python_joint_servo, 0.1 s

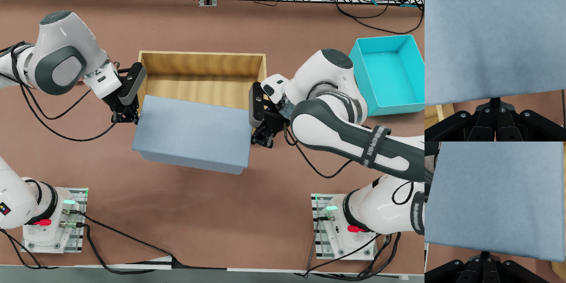R joints 36 -38 18 -153 38 122 -53, 160 -151 295, -18 38 -91, 98 -5 -21, 0. L joints -41 -31 -1 -148 -29 116 71, 212 193 299, -28 -34 -90, -95 22 21, 0. Camera -165 -22 1134, 36 -1 -93, 2 -100 2
right.servo_j([0.634, -0.660, 0.321, -2.678, 0.669, 2.131, -0.918])
right.gripper.move(0.000)
left.servo_j([-0.716, -0.541, -0.012, -2.590, -0.500, 2.027, 1.236])
left.gripper.move(0.000)

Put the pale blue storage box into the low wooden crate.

right.servo_j([0.574, -0.469, 0.241, -2.445, 0.622, 2.087, -1.009])
left.servo_j([-0.709, -0.397, 0.025, -2.384, -0.506, 1.984, 1.222])
